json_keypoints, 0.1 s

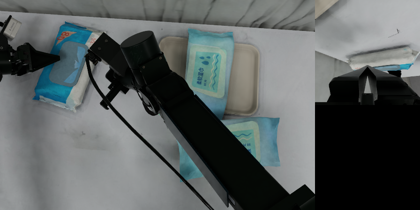R 487 162 77, 35 59 -73, -85 52 1, 0. L 500 321 53, 33 -78 -53, 14 60 -79, 84. Camera 268 41 712, 22 2 -97, 10 -100 0
{"right": {"points": [445.0, 91.5, 164.0, 496.0, 156.8, 76.6, 478.9, 167.3, 76.7]}, "left": {"points": [460.7, 414.2, 117.0, 507.4, 351.7, 12.1, 492.8, 289.6, 93.9]}}

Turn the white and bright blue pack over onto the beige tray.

{"right": {"points": [445.0, 91.5, 163.9, 496.0, 156.9, 76.6, 478.9, 167.3, 76.8]}, "left": {"points": [461.4, 390.3, 119.0, 500.9, 326.5, 12.0, 487.2, 264.6, 94.2]}}
